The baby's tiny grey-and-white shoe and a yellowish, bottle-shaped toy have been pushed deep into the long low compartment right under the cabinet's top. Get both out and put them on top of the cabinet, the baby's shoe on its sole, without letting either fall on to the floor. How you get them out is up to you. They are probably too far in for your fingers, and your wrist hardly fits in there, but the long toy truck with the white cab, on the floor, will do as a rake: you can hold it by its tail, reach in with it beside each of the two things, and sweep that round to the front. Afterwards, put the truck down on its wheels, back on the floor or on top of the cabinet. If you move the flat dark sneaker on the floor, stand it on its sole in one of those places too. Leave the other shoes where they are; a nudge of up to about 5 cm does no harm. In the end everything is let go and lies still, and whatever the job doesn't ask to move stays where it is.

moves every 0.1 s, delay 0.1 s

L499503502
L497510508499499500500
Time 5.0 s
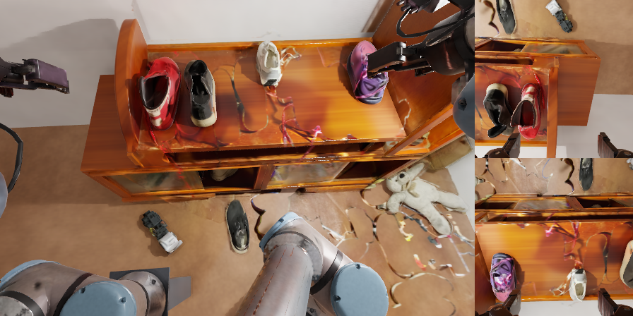C565 R573585334497588548400499495087 L415587321495588547400499491087

L494523518498497500500
L488539528496496501500
L481557538495494501500
L473577544493492501500
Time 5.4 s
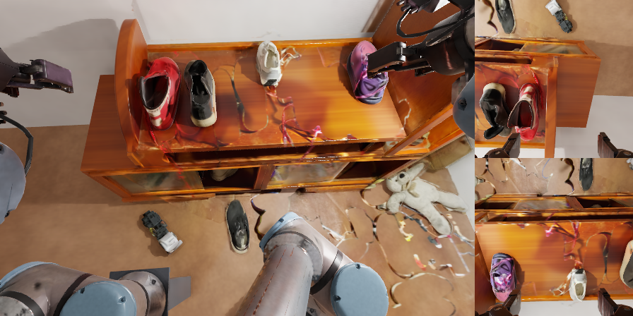C565 R573585334497588548400499495087 L414591325494589545401499489087

L463596546492491500500
L452614542491489500500
L460593530493491500500
L452605522492490500500
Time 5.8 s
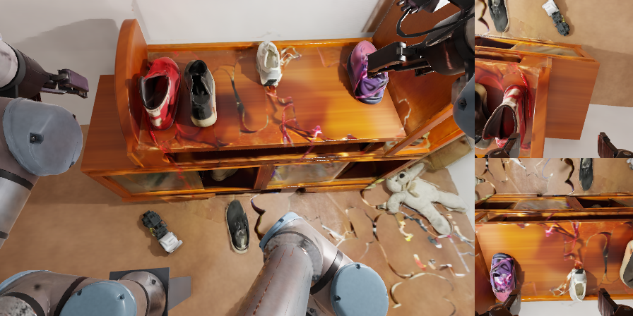C565 R573585334497588548400499495087 L406612336491591539402498482087

L444618510491489499500
L454596505493491499500
L446613493491490498500
L440625478491489498500
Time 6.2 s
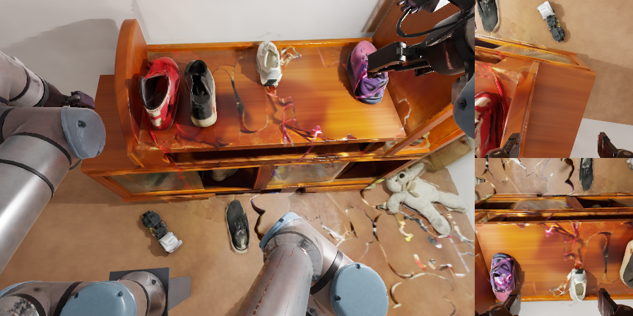C565 R573585334497588548400499495087 L394637340488594532404497474087

L451601478492491498500
L447614462491489497500
L447621445491488496500
L458597451493490497500
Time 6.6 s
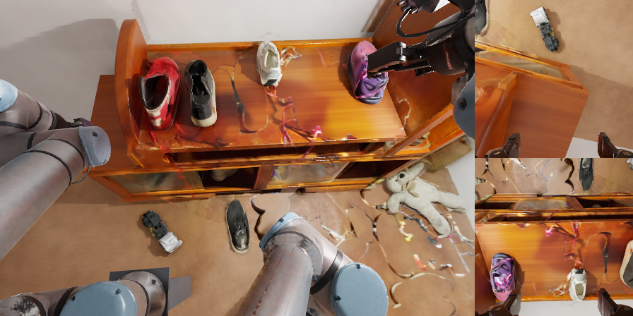C565 R573585334497588548400499495087 L383660336487596526406496467087

L458604435492489496500
L463606419492489496500
L472583432493491496500
L476585419493490495500
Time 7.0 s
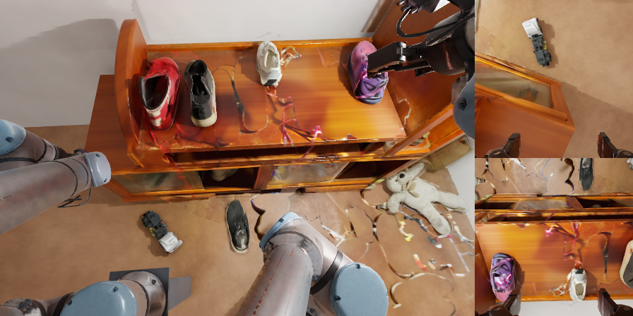C565 R573585334497588548400499495087 L372686323488598518409497459087

L483582409493489495500
L489581398493488494500
L494562417494491495500
L500556416494491495500
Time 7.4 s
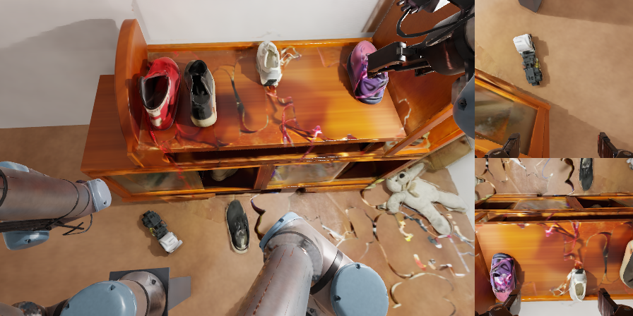C565 R573585334497588548400499495087 L366709299491599510413498450087

L505548419495491495500
L509543420495491495500
L512536425496492495500
L512528437497493496500
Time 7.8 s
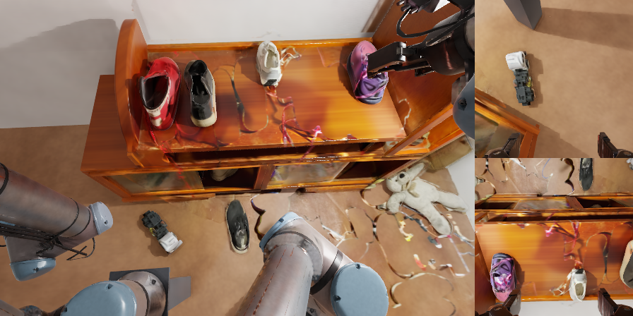C565 R573585334497588548400499495087 L366721282494600506417499445087

L511519453498495497500
L507512470498496498500
L505507482
L503503491
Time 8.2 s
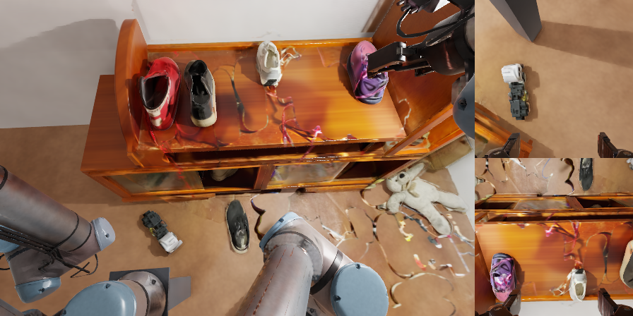C565 R573585334497588548400499495087 L369727268497600503420500440087

L501502495
L501501497
hold
hold
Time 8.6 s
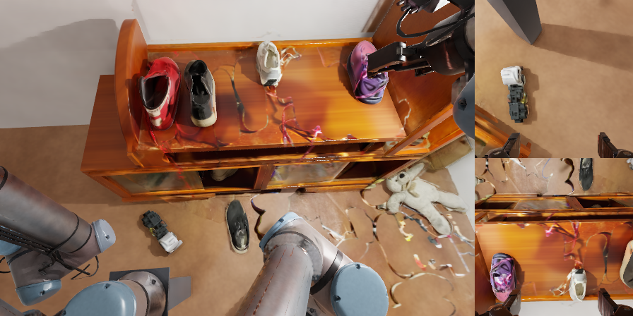C565 R573585334497588548400499495087 L370728266498600502421500439087

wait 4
L499503504
L498514515500500498500
L497531531499499497500
L497553550498498495500
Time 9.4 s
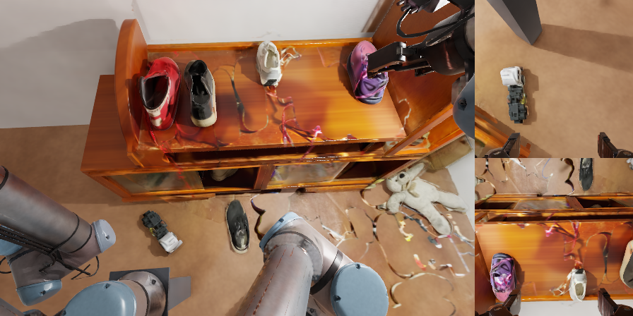C565 R573585334497588548400499495087 L370729267498600502421500439087

L500577565496497492500
L506601576494496491500
L507585562495497492500
L515601564494496492500
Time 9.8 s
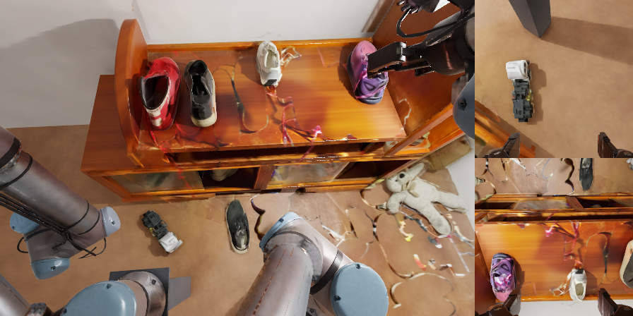C565 R573585334497588548400499495087 L369745280504600499422503437087

L524616562493495491500
L522596548494496493500
L531613547492495493500
L539626540491495492500
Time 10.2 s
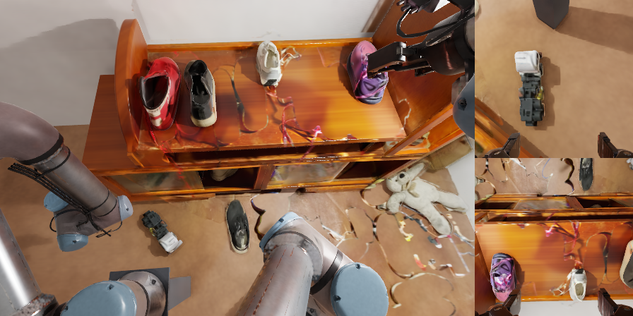C565 R573585334497588548400499495087 L373769295511599495425504434087

L533602530492496494500
L540614524491496494500
L545617514491496494500
L537593509493497496500
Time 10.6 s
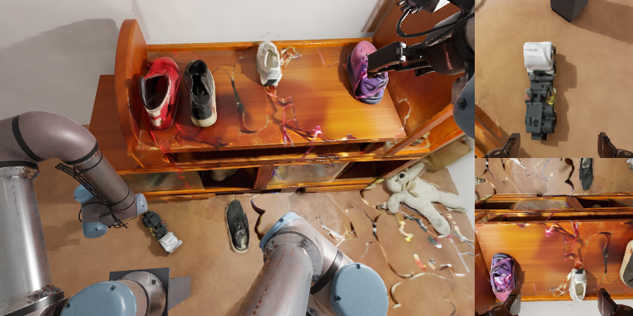C565 R573585334497588548400499495087 L381796303516598488428504431087

L540596502492496496500
L539590496492496496500
L537583492493497497500
L530566491494497497500
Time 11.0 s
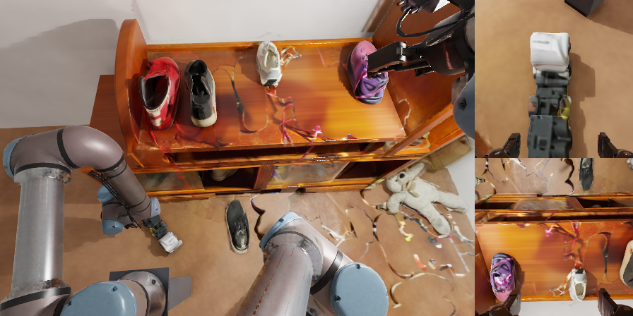C565 R573585334497588548400499495087 L390820304520596482430502428087

L521545493496498498500
L513527496
L507514498
L504507500
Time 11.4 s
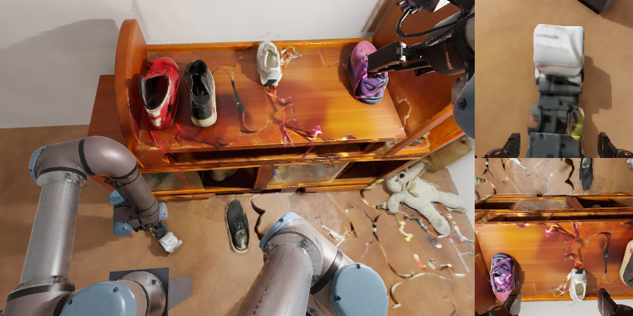C565 R573585334497588548400499495087 L396832302522595479432500427087

L502503500
L502501501
hold
hold
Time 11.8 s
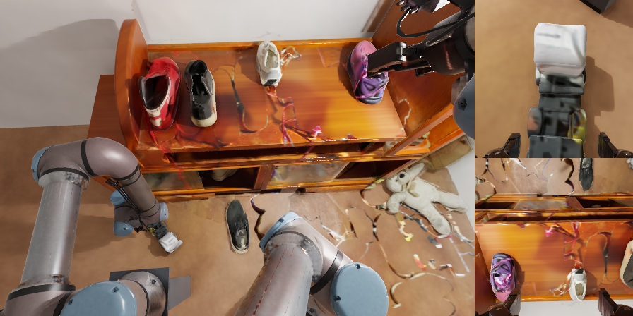C565 R573585334497588548400499495087 L396834302523595479432500427087

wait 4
L500506500
L502512499
L503516499500501500500
L504520498
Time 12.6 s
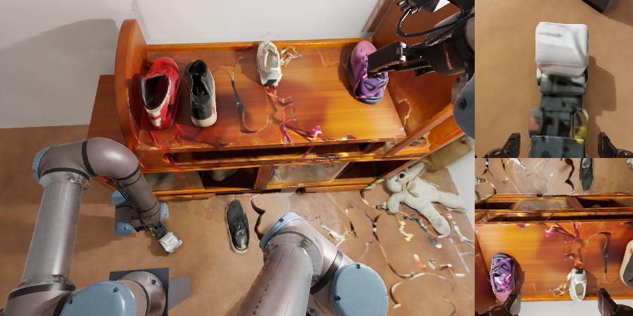C565 R573585334497588548400499495087 L397835302523595479432500427087

L504522497
L504522497
L503523497
L503523497
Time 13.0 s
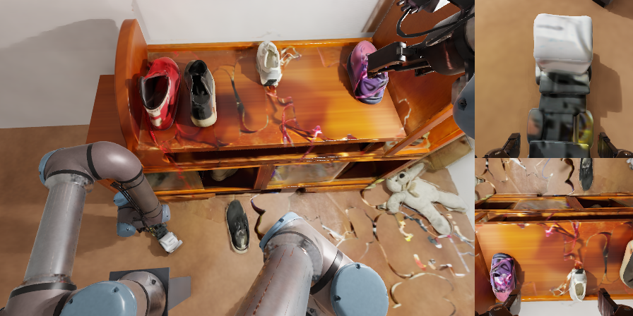C565 R573585334497588548400499495087 L398839302523595479431500427087

L503522497
L503521497
L503519497
L503517497
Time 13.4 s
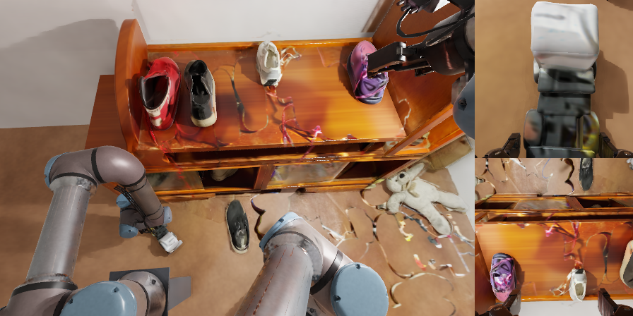C565 R573585334497588548400499495087 L398845301523595479431500427087

L503516497
L502512498
L501508498
L501505499
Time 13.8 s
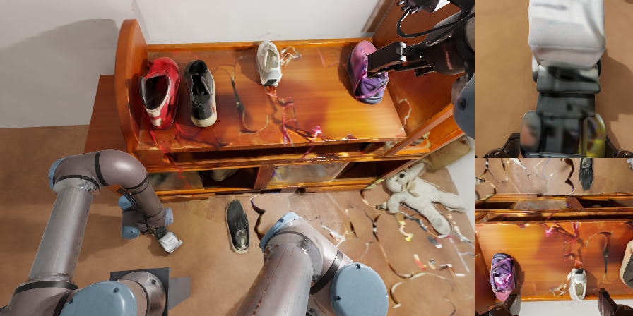C565 R573585334497588548400499495087 L399848301523595479431500427087

L500502499
L500501499500500500460
L500501499500500500460
L500501499500500500460
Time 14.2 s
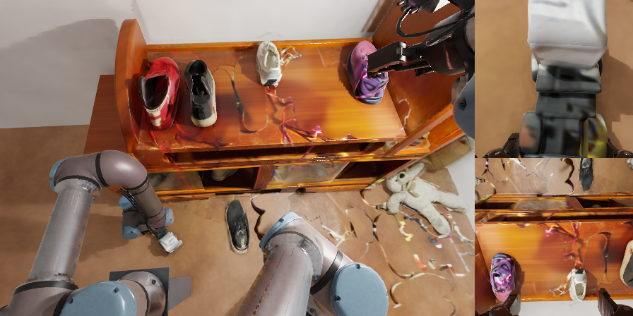C565 R573585334497588548400499495087 L399849301523595479431500427087

hold
L500499500500500500460
L499497499500500500460
L499497500500500500460
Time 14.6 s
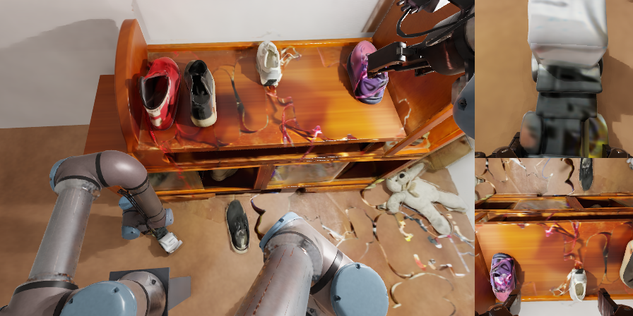C565 R573585334497588548400499495087 L399849300523595478431500427078

L499498501
L499498502
L499498503
L499498502
L499495502
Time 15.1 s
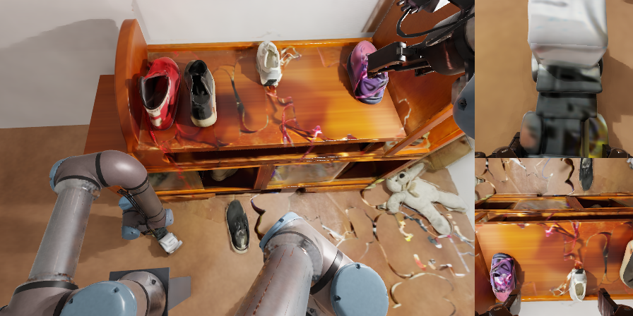C565 R573585334497588548400499495087 L399849300523595478431500428078

L499492501
L499487501
L499483501
L500483501
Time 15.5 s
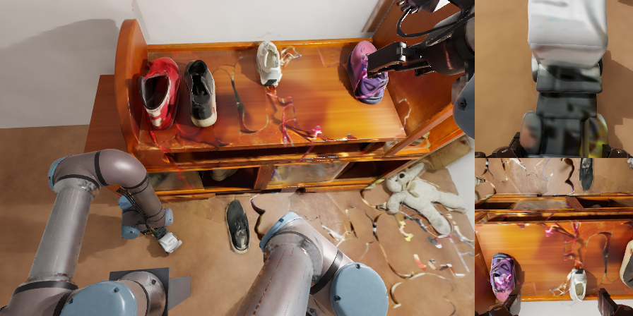C565 R573585334497588548400499495087 L399847300523595478431500427078

L500481500
L500479500
L500481500
L500486500
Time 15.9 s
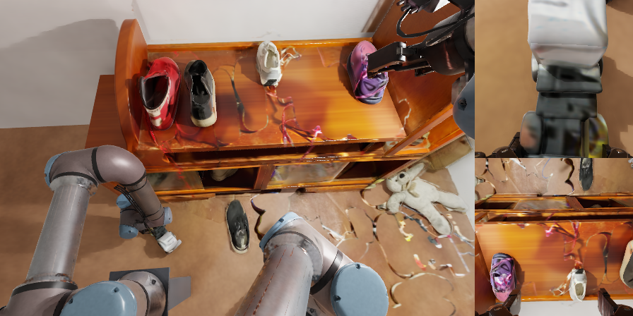C565 R573585334497588548400499495087 L399843300523595478431500427078

L500491500
L500496500
hold
hold
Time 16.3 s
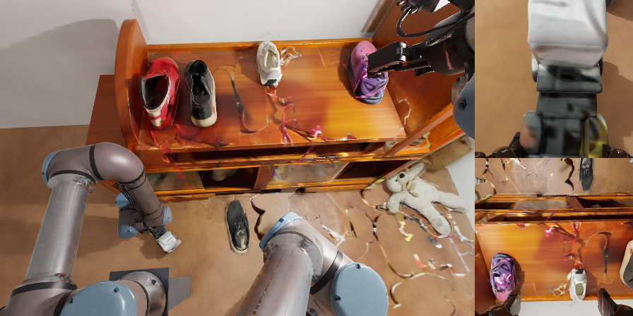C565 R573585334497588548400499495087 L399840300523595478431500427078

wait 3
L501497500500502500490
L502486500500505500490
L505468499500510500490
L508446497500516500490
